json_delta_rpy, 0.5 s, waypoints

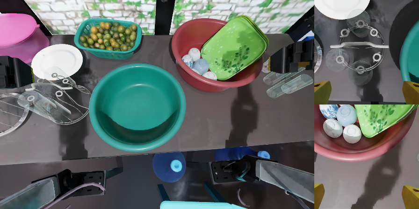R 280 -358 309, 48 -1 -88, 1 -100 2, 85. L 268 357 302, 44 1 -90, 3 -100 0, 77. Camera 65 29 570, 39 -7 -92, -7 -100 4

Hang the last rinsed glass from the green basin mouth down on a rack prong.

{"done": true}
